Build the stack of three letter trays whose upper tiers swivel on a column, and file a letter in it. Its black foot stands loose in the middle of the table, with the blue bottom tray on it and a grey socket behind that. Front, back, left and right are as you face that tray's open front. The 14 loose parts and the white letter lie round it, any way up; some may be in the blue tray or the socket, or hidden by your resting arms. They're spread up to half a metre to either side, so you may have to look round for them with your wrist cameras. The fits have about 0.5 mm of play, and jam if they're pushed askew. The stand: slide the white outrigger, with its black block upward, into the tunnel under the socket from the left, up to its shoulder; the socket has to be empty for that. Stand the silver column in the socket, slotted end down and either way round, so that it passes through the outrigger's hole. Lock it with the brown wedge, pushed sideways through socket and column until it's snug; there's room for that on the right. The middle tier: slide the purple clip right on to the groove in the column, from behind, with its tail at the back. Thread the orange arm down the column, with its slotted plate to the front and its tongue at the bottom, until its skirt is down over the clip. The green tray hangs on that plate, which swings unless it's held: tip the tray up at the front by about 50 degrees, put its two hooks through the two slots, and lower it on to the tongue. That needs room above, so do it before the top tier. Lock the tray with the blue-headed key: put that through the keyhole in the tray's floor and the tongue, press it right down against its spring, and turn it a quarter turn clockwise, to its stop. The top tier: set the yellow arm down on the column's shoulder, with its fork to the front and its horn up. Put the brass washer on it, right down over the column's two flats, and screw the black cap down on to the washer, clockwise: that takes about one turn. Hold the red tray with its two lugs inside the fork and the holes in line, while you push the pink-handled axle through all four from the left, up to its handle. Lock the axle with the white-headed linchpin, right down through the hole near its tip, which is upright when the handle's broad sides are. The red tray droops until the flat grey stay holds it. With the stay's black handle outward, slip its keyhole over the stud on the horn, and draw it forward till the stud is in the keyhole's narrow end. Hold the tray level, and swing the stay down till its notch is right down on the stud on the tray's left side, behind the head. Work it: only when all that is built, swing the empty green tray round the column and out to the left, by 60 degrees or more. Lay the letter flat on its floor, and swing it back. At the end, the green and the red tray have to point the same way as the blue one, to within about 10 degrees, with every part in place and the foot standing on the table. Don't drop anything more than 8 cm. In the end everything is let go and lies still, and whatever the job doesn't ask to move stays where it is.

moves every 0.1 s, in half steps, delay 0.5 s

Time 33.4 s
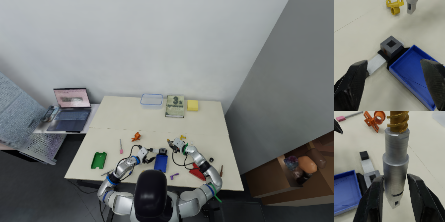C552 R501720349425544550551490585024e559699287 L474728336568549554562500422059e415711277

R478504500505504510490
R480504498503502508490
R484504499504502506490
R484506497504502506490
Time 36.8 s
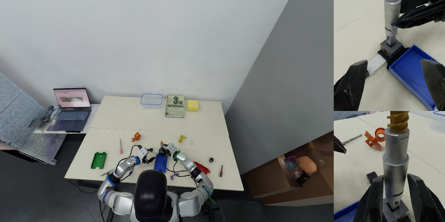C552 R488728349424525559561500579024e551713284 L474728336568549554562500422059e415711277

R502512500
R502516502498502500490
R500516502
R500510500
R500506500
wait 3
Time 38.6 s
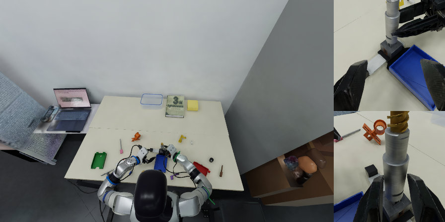C552 R488734349424526560562501579024e550715284 L474728336568549554562500422059e415711277

R500506500
R500506498
R500506500
R500504498
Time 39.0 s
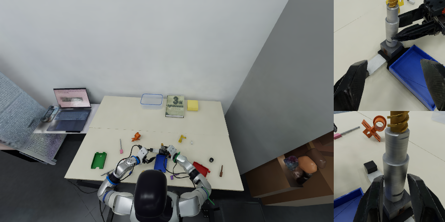C552 R488737349424526560562501579024e549716283 L474728336568549554562500422059e415711277

R500504500
R500504498
R500504498
hold
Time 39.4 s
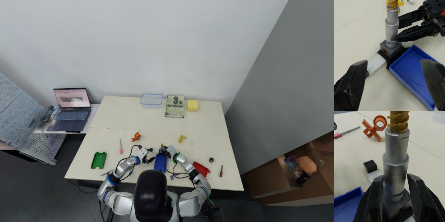C552 R488737349424525559562501579024e548716283 L474728336568549554562500422059e415711277

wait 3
R500502500500500500514
R500502500500500500513
R500502500500500500511
R500492502
R500492504
R500492504
R500496502
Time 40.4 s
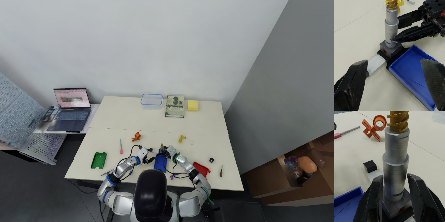C552 R488738349424526559562501579029e548716283 L474728336568549554562500422059e415711277

R500496502
hold
hold
hold
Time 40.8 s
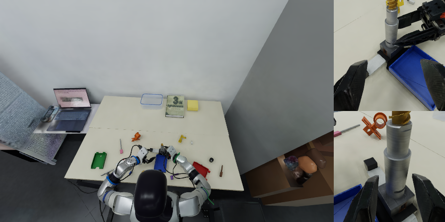C552 R488738348424526559562501579035e548716283 L474728336568549554562500422059e415711277

R513494489
R528490478
R543480467498502500500
R547472463496506502500
R561456463488518499500
R571446463484528499500
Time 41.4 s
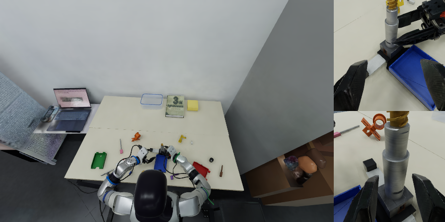C552 R488738349424526560562501578035e549716282 L474728336568549554562500422059e415711277

R575438464480534496500
R573436463480536498500
R569444467480536498500
R567452469482534499500
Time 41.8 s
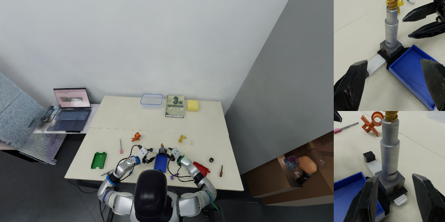C552 R497735344427528562565500576035e556712277 L474728336568549554562500422059e415711277

R548464478486526499500
R552470478486526497500
R562472475486530497500e509440459
R554478480490526497500e505454462
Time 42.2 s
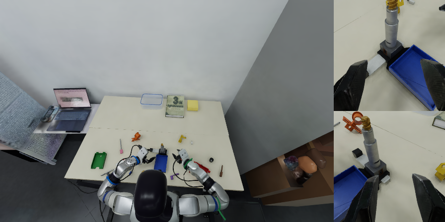C552 R511726338442538572579504561035e566701268 L474728336568549554562500422059e415711277

R553472484494526500507
R564478481490530495507
R556486482490524495500
R555482484494524494500
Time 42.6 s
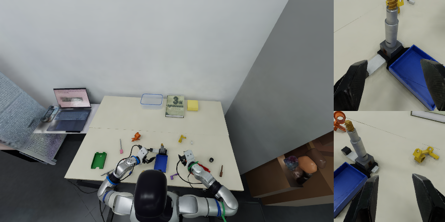C552 R522721332457547577589507546035e570690261 L474728336568549554562500422059e415711277

R566492477490528493500
R562502475488526495500
R562504473490524495500
R569510467488526495500
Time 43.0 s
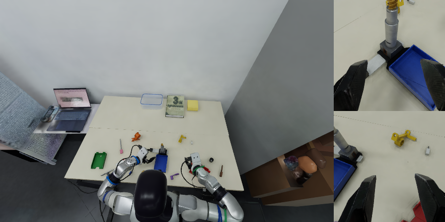C552 R532719327471554579595508529042e570684253 L474728336568549554562500422059e415711277

R573514465486528495500
R573518465488526495500
R577524464488528497500
R583528458488530497500
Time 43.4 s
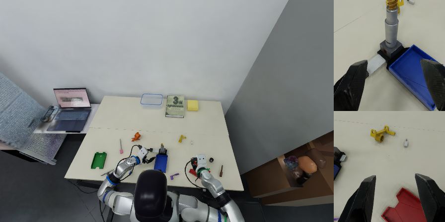C552 R542717324484557580599506515042e569685246 L474728336568549554562500422059e415711277

R581536460488528495500
R577542460490526495500
R575550458488524495500
R571560457488524497500
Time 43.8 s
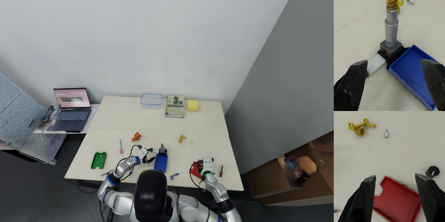C552 R552719318497562579600505500042e567686240 L474728336568549554562500422059e415711277

R567564457488522497500
R563566459488522497500
R545548467490514497500
R538542471492512499500
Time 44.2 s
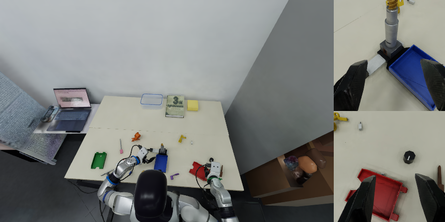C552 R565724313510564576599504484042e563689234 L474728336568549554562500422059e415711277

R536542471492512499500
R538544469492514499500
R532538472490510497500
R524528476492508497500
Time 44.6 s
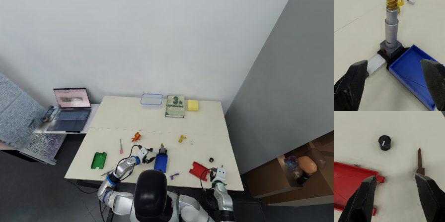C552 R575733308519567572596503472042e561692231 L474728336568549554562500422059e415711277

R520524477492506499500
R520522479494506500500
R520522479494506500500
R518522479494506500500
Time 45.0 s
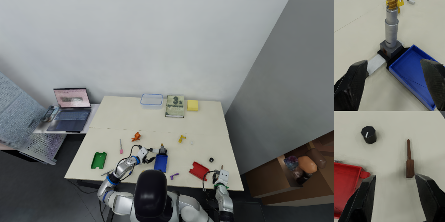C552 R579738305523568570594503466042e560694230 L474728336568549554562500422059e415711277

R518520479494506500500
R518520479492506497500
R515516481494504498500
R511514483494504500500
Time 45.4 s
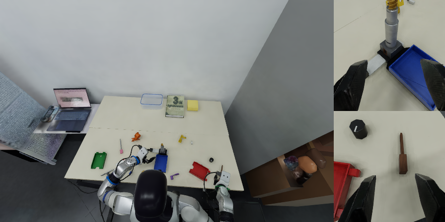C552 R582741303525569568593502463042e559695230 L474728336568549554562500422059e415711277

R509510485494504500500
R505508486494502500500
R505508486494502500500
R505508486494502500500
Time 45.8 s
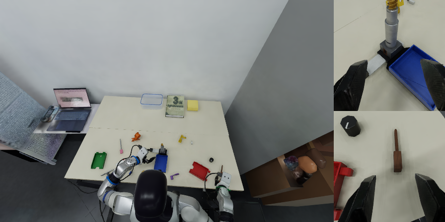C552 R584743302527569567592502461042e559696230 L474728336568549554562500422059e415711277

R505506488
R503504492
R500502496
hold
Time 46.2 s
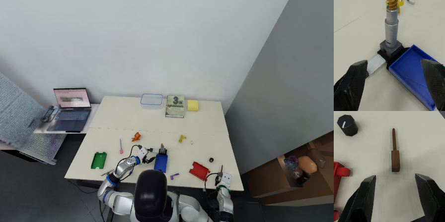C552 R585744302528569567592502460042e559697230 L474728336568549554562500422059e415711277

hold
hold
hold
R505510512498498502486
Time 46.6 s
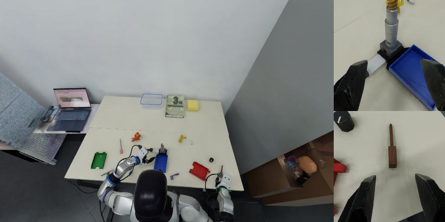C552 R585745301528570565592501460042e559696230 L474728336568549554562500422059e415711277

R508518523496496504486
R512524523494498506492
R509522517494500506500
R505516508494500504500
R503514508
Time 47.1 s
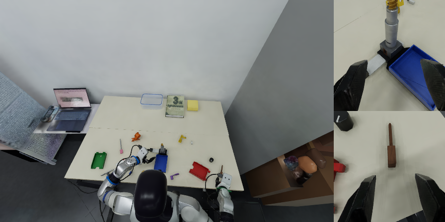C552 R585745301528571565592500460039e559696230 L474728336568549554562500422059e415711277

R503512508
R503514510
R505512512
R505512512
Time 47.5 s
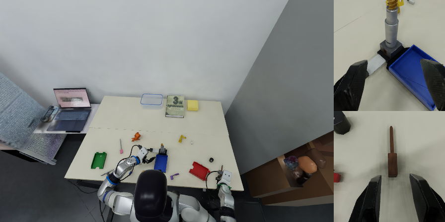C552 R587748304527573563592500461029e562697235 L474728336568549554562500422059e415711277

R505508510
R504504506
R502498504
R502496504
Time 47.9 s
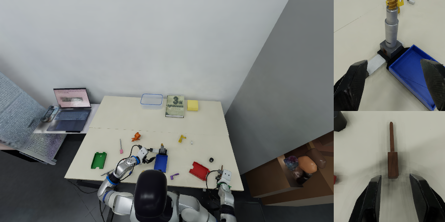C552 R587751306525575562592501461029e563699237 L474728336568549554562500422059e415711277

R502496506
R501494508
R502496504
hold
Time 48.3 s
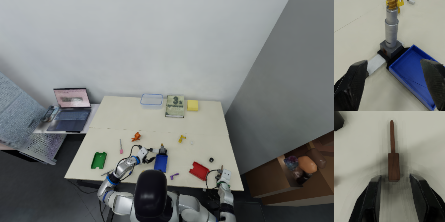C552 R588752306525575561592501461029e563700239 L474728336568549554562500422059e415711277

hold
hold
hold
R502500500500500500472
R502500500500500500472
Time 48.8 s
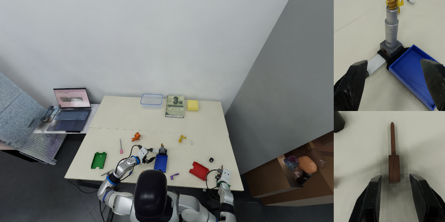C552 R588752307525575562592501461029e563700239 L474728336568549554562500422059e415711277

R500500500500500500485
R500500500500500500490
R500500500500500500490
R500500502500500500490
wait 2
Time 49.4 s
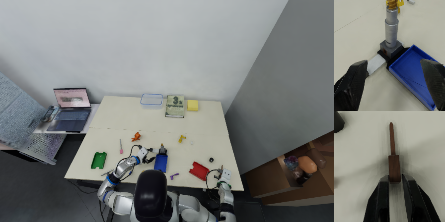C552 R588752307525575562592501461011e563700239 L474728336568549554562500422059e415711277

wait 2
R488478505500492500490 L502502504498506504500
R475454512502482500490 L503504508496510506500
R454436527504470500490 L503510510493512510500
R439436534506462504490 L501516510493510510500
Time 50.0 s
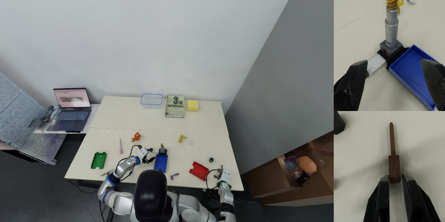C552 R588752307525574562592501461011e563699239 L474728336568549554562500422059e415710278

R452454528504470504490 L497514508495506508500
R452456526504470504490 L499514508495506508500
R446454528504466504490 L501510510495508508500
R456462523502472502490 L501508508497508508500
R452466524502470504490 L499510508495508508500
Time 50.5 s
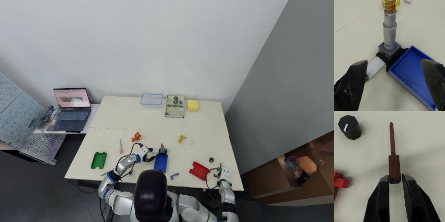C552 R586746309521574564595499469011e564695239 L475727337570551550558500418059e415709281

R446466528502466504490 L499510510495508508500
R433468533504458504490 L501508514495510510500
R433472535504456504490 L501510512495512510500
R433480533504456502490 L501510512495512510500
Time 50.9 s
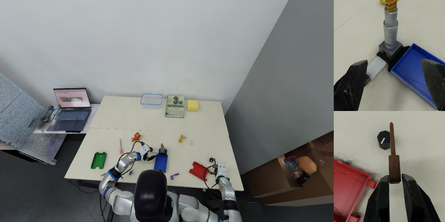C552 R577737314506574567600500492011e567689241 L475728339570555545553501415059e416707284

R435488531502456500490 L503510512495512510500
R438494529502456500490 L503508512495512510488
R437498531502456502490 L505508510495512508488
R440504530500458502490 L505508510495512508491
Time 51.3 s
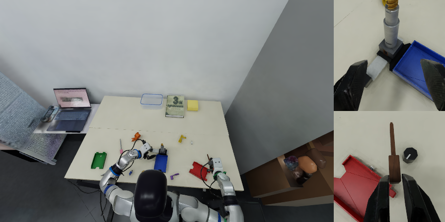C552 R567731319490573568599501514011e568686245 L476729341570560539548501412059e417705288

R440510528498458502490 L507506513497512508500
R442518522496458502490 L509506513497512508500
R445530516494458502490e498548550 L509506513497512508500
R447544512490458499491 L511504513498514506500
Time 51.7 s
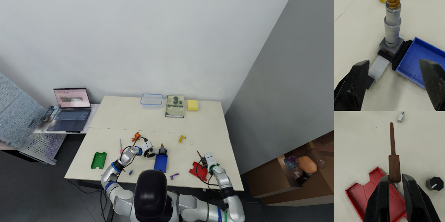C552 R554728325470572563591501542011e570682253 L476730343569565532541501409052e419702292

R449546516490458495491 L511504513498514506500
R450546522494458494490 L513502513498516504500
R448550524496458494491 L513502513498516502500
R446554524498458496491 L515500511500514500500
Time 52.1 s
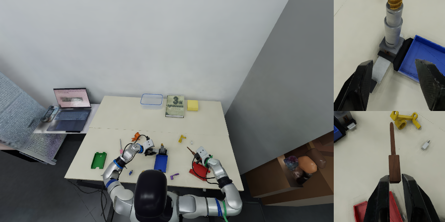C552 R542726333452568556576499566011e570681264 L478732345569568525534500406046e421700296

R450552526500458496491 L515500509502514500500
R466540520500470496490 L514498507502510500500
R473534518500474496490 L510496507502508500500
R473526516502476498491 L510494505502506500500
